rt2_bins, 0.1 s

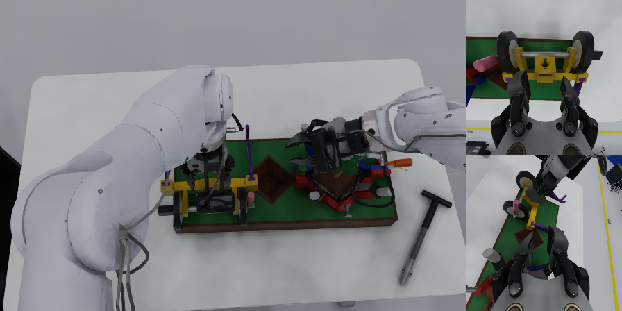R 486 -63 208, 2 89 -46, 91 17 37, 22. L 458 101 140, -26 0 -97, 0 100 0, 57. Camera 139 72 1019, 39 -2 -92, -6 -100 0

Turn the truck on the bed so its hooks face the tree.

0 128 128 128 128 128 128 202 127 128 126 128 128 128 121
